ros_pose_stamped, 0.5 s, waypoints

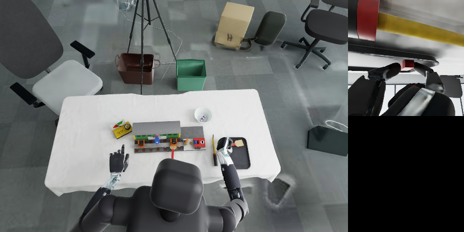R 422 -344 16, 35 -70 -62, 90 45 1, 20, tips 17 20 127, 21 70 146, 6 39 86, -11 34 83, -29 33 81. L 296 264 161, 83 13 -55, 52 20 83, 53, tips -36 -2 127, -36 79 145, -11 34 85, 6 36 82, 22 39 80. Camera -10 -12 1197, 46 2 -89, 7 -100 2
right_pose: {position: {x: 0.4224, y: -0.3444, z: 0.0160}, orientation: {x: 0.474, y: 0.763, z: -0.229, w: 0.374}}
right_gripper: {position: 0.0196}
right_thumb: {thumb_x: 0.0172, thumb_y: 0.0198, thumb_z: 0.1274}
right_index: {index_x: 0.0209, index_y: 0.0704, index_z: 0.1463}
right_middle: {middle_x: 0.0058, middle_y: 0.0385, middle_z: 0.0864}
right_ring: {ring_x: -0.0113, ring_y: 0.0344, ring_z: 0.0828}
right_little: {little_x: -0.0285, little_y: 0.0326, little_z: 0.0807}
left_pose: {position: {x: 0.2960, y: 0.2636, z: 0.1614}, orientation: {x: 0.531, y: 0.701, z: 0.343, w: 0.329}}
left_gripper: {position: 0.0531}
left_thumb: {thumb_x: -0.0355, thumb_y: -0.0019, thumb_z: 0.1274}
left_index: {index_x: -0.0363, index_y: 0.0792, index_z: 0.1447}
left_middle: {middle_x: -0.0115, middle_y: 0.0343, middle_z: 0.0846}
left_ring: {ring_x: 0.0061, ring_y: 0.0362, ring_z: 0.0825}
left_little: {little_x: 0.0220, little_y: 0.0385, little_z: 0.0796}

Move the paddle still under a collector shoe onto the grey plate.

right_pose: {position: {x: 0.4109, y: -0.3095, z: 0.0689}, orientation: {x: 0.419, y: 0.793, z: -0.206, w: 0.392}}
right_gripper: {position: 0.0366}
right_thumb: {thumb_x: 0.0173, thumb_y: 0.0161, thumb_z: 0.1274}
right_index: {index_x: 0.0210, index_y: 0.0740, index_z: 0.1469}
left_pose: {position: {x: 0.2960, y: 0.2636, z: 0.1615}, orientation: {x: 0.532, y: 0.701, z: 0.343, w: 0.330}}
left_gripper: {position: 0.0599}
left_thumb: {thumb_x: -0.0357, thumb_y: -0.0012, thumb_z: 0.1275}
left_index: {index_x: -0.0362, index_y: 0.0786, index_z: 0.1448}
left_ring: {ring_x: 0.0061, ring_y: 0.0362, ring_z: 0.0823}
